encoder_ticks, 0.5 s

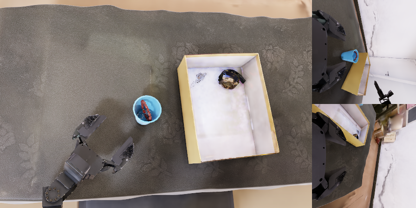R joints 20 -13 -38 -110 4 28 60, 370 -437 168, 75 33 -58, 38 -92 -3, 82. L joints 29 10 5 -83 4 -31 -44, 292 151 87, 73 -65 -23, -66 -75 2, 82. Camera 151 200 856, 25 -19 -95, -5 -98 18
2270,1897,1621,795,2093,2370,2736,82,2380,2160,2103,1105,2088,1699,1548,82

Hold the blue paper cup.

2270,1897,1621,795,2093,2370,2736,82,2279,2191,2002,1295,2103,1568,1584,82
